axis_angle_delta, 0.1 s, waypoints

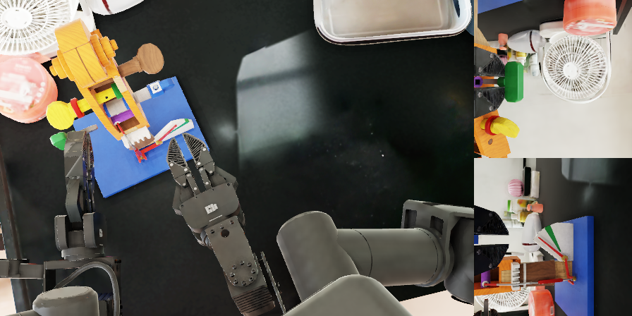R 369 5 152, 90 -3 -44, 4 100 0, 13. L 441 131 169, 93 -38 0, 0 0 100, 15. Camera 190 1 928, 16 -8 -98, -46 -89 0

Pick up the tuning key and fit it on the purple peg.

right position: 0.0 0.0 0.0; rotation: -0.39 -0.61 0.69 0.8; gripper: 1.3
left position: -0.1 -0.5 0.0; rotation: 0.17 -0.35 0.92 0.1; gripper: 0.0
